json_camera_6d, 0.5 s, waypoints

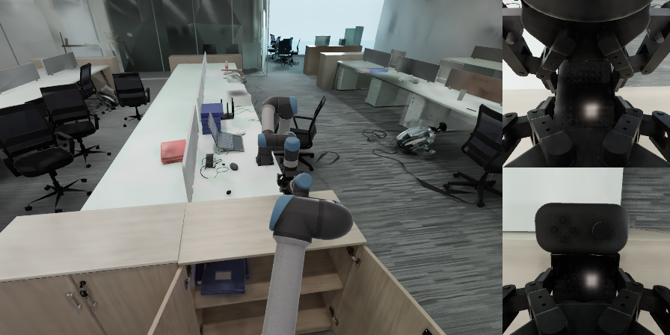R 214 113 1445, 0 85 53, 99 -7 12, 70. L 218 129 1415, -9 24 97, 99 -7 10, 69. Camera 1342, 0 -85 -53
{"right": {"position": [0.214, 0.113, 1.445], "rotation": [-0.139, -0.526, 0.839, 0.990, -0.073, 0.119], "gripper": 0.070}, "left": {"position": [0.218, 0.129, 1.415], "rotation": [-0.088, -0.969, 0.230, 0.992, -0.065, 0.105], "gripper": 0.069}}

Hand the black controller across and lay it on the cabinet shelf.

{"right": {"position": [0.213, 0.102, 1.441], "rotation": [-0.145, -0.524, 0.839, 0.989, -0.077, 0.123], "gripper": 0.085}, "left": {"position": [0.218, 0.126, 1.412], "rotation": [-0.096, -0.971, 0.220, 0.991, -0.073, 0.113], "gripper": 0.030}}
